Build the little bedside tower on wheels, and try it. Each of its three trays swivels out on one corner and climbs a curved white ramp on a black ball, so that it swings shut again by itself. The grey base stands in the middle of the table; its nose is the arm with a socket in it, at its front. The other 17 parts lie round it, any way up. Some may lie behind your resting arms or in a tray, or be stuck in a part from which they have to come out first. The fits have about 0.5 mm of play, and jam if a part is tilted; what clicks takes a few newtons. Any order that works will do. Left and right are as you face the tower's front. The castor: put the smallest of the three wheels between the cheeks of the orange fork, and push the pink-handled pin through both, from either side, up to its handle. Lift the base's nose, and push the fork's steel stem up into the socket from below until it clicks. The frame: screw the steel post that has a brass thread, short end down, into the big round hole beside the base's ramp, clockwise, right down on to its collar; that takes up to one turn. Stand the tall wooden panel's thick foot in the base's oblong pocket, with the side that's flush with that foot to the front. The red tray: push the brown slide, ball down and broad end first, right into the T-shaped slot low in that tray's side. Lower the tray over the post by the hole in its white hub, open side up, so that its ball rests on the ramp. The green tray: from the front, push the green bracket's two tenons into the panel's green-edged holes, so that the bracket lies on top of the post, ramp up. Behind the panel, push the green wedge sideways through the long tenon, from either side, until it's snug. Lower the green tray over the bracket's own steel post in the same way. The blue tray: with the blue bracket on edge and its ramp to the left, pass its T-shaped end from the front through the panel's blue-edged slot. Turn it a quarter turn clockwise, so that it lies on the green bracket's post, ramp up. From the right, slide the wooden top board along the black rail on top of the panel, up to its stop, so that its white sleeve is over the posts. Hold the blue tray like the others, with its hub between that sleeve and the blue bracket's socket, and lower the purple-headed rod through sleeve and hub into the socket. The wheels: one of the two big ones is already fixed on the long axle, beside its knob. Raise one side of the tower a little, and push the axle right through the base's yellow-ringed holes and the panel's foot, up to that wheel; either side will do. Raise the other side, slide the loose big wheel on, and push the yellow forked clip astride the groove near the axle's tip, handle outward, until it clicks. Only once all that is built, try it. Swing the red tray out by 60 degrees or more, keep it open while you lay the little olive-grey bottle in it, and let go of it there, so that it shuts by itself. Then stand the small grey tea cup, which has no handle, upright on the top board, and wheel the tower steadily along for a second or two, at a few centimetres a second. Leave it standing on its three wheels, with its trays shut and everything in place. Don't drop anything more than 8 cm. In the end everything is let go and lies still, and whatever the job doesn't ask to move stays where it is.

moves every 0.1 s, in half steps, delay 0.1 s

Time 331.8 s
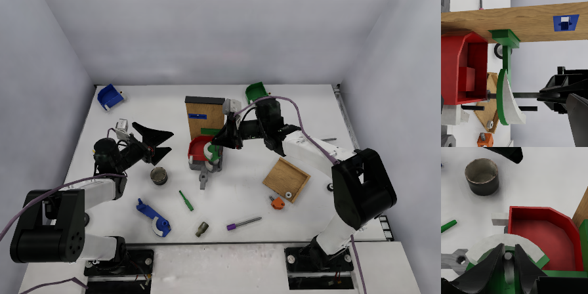C558 R494668362403523504504503600008 L460674367565514574521402500092

R502504506504506499494
R502504506503504498494
R502504506
R501504504
R501504504502504499518
R501502504502504499518
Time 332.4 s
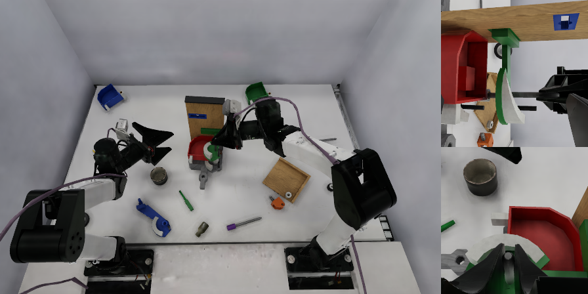C558 R494668362403522504505502600008 L460674367565514574521402500092

R502504503502504499516
R502506493
R503506490
R501506489
R501508489
R501508489
R503508490
R503508490
R501508489
R501508489
R501508489
R503508490
R503508490
R501508489
R501508489
R501508489
R503508490
R503508490
R503506490
R503506490
R503506490
R526500485492494499500
R551494478490490500500
